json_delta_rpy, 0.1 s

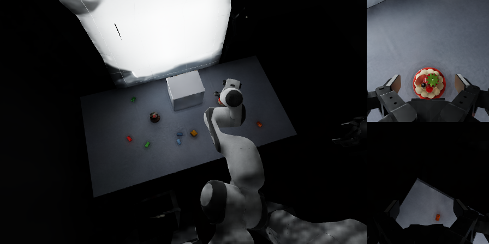R 339 -554 261, 14 9 -99, -53 85 1, 85. L 738 -214 73, 42 -26 -87, -52 -85 0, 85. Camera 356 166 1009, 30 -9 -95, -29 -96 0

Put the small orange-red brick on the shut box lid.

{"right": {"position": {"x": -0.2, "y": 0.1, "z": -0.4}}, "left": {"position": {"x": -11.0, "y": -6.3, "z": 5.1}, "rotation": {"roll": 0.1, "pitch": 0.8, "yaw": 2.2}, "grip": 0.53}}
